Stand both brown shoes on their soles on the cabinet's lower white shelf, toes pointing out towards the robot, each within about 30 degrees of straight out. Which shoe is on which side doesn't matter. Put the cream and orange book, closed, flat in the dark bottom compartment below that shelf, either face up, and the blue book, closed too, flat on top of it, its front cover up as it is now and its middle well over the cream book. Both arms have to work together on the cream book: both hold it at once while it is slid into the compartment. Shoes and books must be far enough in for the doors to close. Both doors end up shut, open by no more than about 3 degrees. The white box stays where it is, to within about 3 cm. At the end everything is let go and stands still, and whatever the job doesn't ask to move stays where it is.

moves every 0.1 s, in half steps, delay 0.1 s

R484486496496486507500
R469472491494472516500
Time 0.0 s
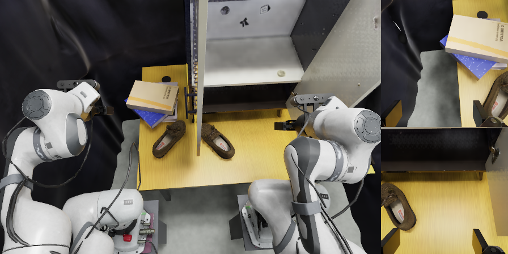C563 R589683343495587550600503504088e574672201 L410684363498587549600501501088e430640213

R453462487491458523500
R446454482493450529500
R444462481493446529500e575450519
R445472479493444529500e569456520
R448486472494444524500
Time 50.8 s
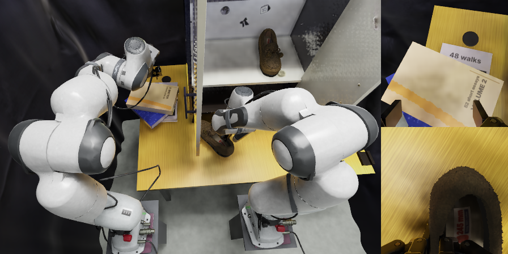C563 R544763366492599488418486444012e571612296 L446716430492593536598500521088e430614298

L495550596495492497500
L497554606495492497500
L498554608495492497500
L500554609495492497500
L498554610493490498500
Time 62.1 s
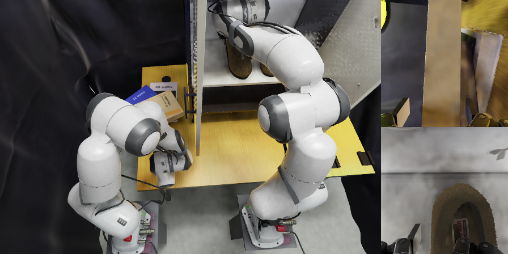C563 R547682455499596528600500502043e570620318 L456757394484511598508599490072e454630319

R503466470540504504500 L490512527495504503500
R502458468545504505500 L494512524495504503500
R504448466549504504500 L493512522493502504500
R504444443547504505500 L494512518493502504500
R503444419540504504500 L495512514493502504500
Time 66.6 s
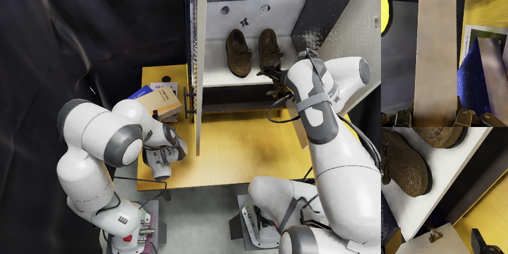C563 R571677386455574550549567444086e568623238 L454746399485514598506599487044e445620308

R519530470487512505500
R518526475489512505500
R519524477491510504500
R519522477491510504500
R519522477490510502500
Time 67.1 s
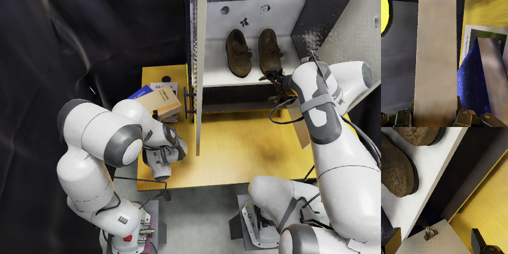C563 R573682383454575547545566440086e568623238 L454746399485514598506599487044e445620308

R517520479490510502500
R515516484492510502500
R511512487494510501500
R510510489496508499500
R510508489496508499500
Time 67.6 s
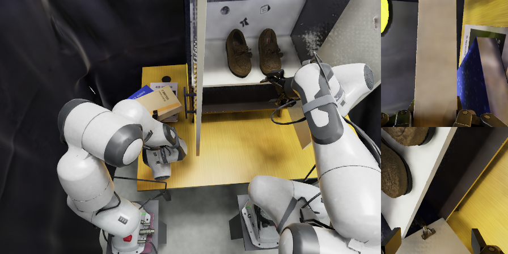C563 R574683382453575546543565438086e567623238 L454746398485514598506599487044e445620309

R510508489496508499500
R508506490496508501500
R504504493
R500500494
R497498497
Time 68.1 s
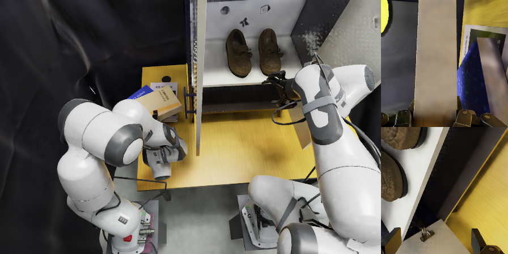C563 R576684381454576546541564435086e567623237 L454746399485514598506599487044e445620309

R497498497
hold
hold
hold
hold
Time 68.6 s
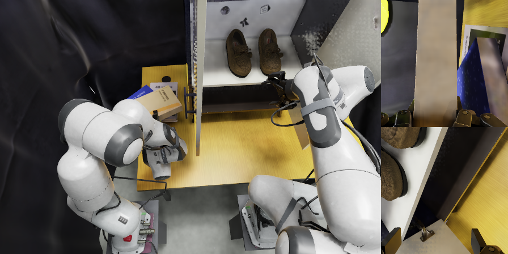C563 R575684380455576546541564435086e566624236 L454746399485514598506599487044e445620309

hold
L495492470505492503490
L488482443510484508490
L486476417515478511490
L490480426511486510490
L487476423511484512490
L476468421511478512490
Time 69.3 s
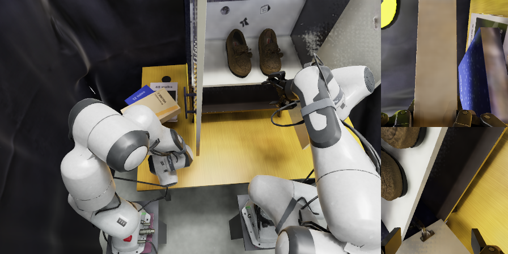C563 R575684380455576546541564435086e566624236 L453744389475508596504600493044e450621307

L469460415514472513490
L474454412513472511490
L482450410513472511490
L484446411513472509490
L491440416512472505490
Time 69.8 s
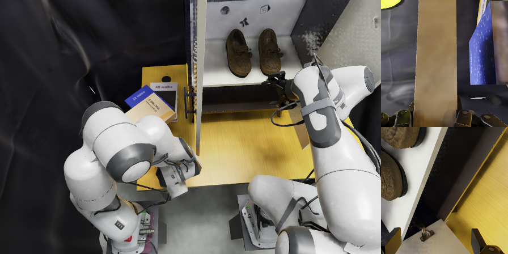C563 R575684380455576546541564435086e566624236 L449738374457499590499600500044e455621303

L501434419511474501490
L505428422510476498490
L507436447508484498490
L512432448507488496490
L513430443509488494490
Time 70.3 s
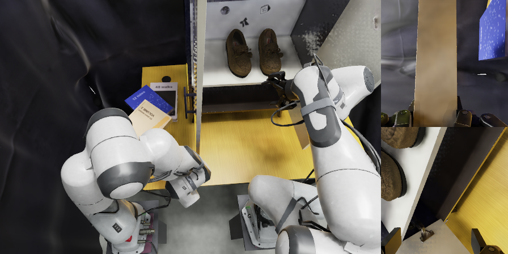C563 R575684380455576546541564435086e566624236 L449731358444496583500600504044e456619294

L516424432510488491490
L516434447509492494490
L521432445506496492490
L523430443506498490490
L524426432505498488490
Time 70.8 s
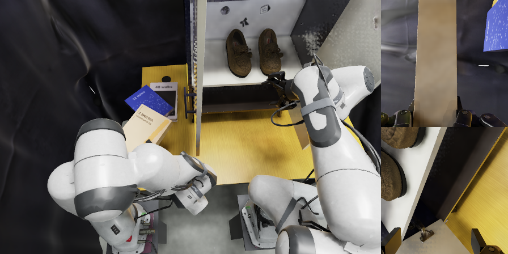C563 R575684380455576546541564435086e566624236 L452724347438498578506600507044e451615284

L520436450506500492490
L524436447503504489490
L525436442503504487490
L528436431501506485490
L527444450501506487490
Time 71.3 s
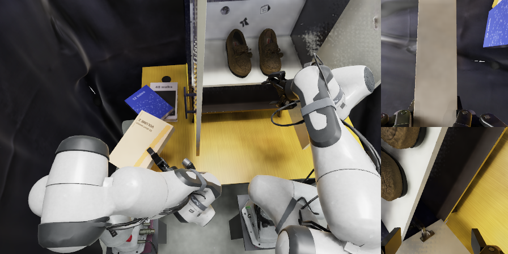C563 R575684380455576546541564435086e566624236 L456717334436503577514599507044e441612271

L532444447499512486490
L534446444496514484490
L537448433493516481490
L533454451496516483490
L539454449493520481490
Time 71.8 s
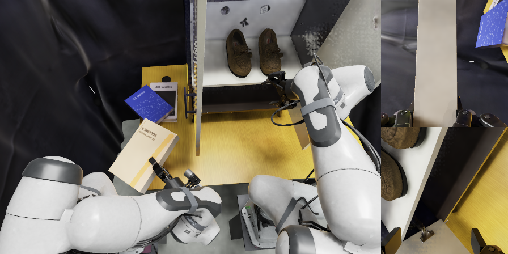C563 R575684380455576546541564435086e566624237 L461711321440512579523597502044e427612260

L540456445491522480490
L541458442489524480490
L546456437483530480490
L550456434476534477490
L548460443468536479490
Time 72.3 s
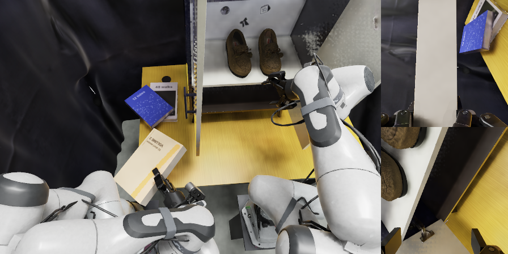C563 R575684380455576546541564435086e566624237 L466708308451526583533594489044e408615255

L544464454464538478490
Re491500504 L538468472460536481490
Re491500504 L533476485461536483490e360566551
L527484500459534485490e372568559
L526490504457532486490
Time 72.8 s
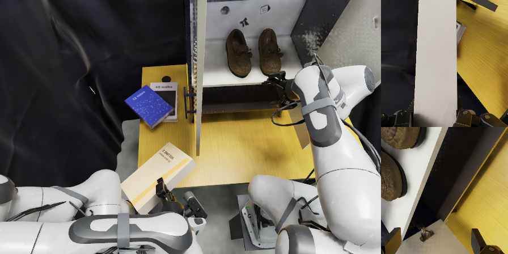C563 R576684380455576546541564435086e566624237 L472705298470552580537584460044e384624259

R497500503 L529494507455532486490
R495500503 L532494511455532486490
R495500503 L538492513455532486490
L543492514455530486490
L551488514453530487490
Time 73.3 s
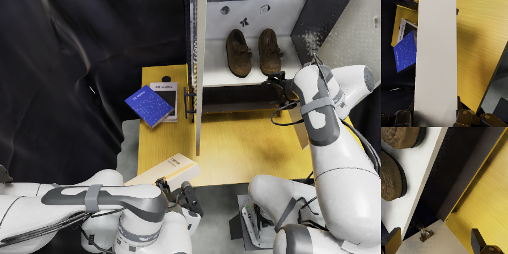C563 R575684381455576546541564435086e565624237 L474706297484575564531566431044e370633269

L559486514453528487490
L579480518453528487490
L596476520455526486490
L612466528464520488490
L621458538473512490490
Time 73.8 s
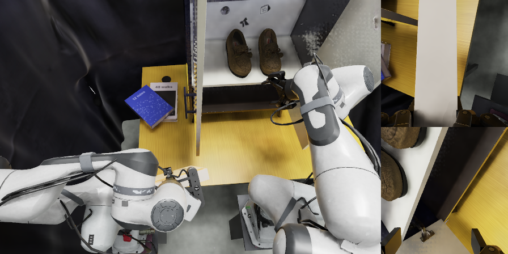C563 R575684381454576546541564435086e565624237 L482708298495592538520539410044e366636276

L629456548478508493490
L608460545489502497490
L610466553493498498490
L613470558498496499490
L623470564500494498490
